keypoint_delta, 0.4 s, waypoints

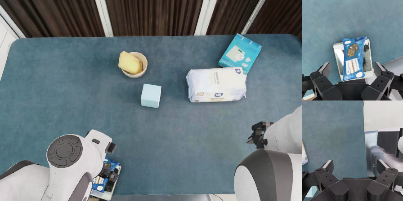R 245 567 88, 0 100 -2, -8 -2 -100, 85. L -181 778 90, -1 100 0, 90 1 -43, 85. Camera 872, -1 92 40, 100 1 0

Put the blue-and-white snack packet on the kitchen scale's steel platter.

L499476490503498499505501502
